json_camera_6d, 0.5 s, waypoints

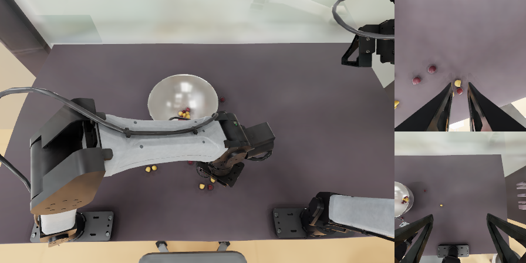R 346 -145 420, -2 -2 100, 100 -1 2, 98. L 56 118 590, 1 45 89, 84 48 -25, 29. Camera 617, 1 -45 -89
{"right": {"position": [0.346, -0.145, 0.420], "rotation": [-0.009, -1.000, -0.021, 1.000, -0.009, 0.019], "gripper": 0.098}, "left": {"position": [0.056, 0.118, 0.590], "rotation": [0.539, -0.755, 0.373, 0.842, 0.479, -0.247], "gripper": 0.029}}

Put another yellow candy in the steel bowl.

{"right": {"position": [0.346, -0.145, 0.420], "rotation": [-0.009, -1.000, -0.023, 1.000, -0.010, 0.019], "gripper": 0.098}, "left": {"position": [0.046, 0.135, 0.605], "rotation": [0.538, -0.743, 0.398, 0.842, 0.491, -0.222], "gripper": 0.030}}
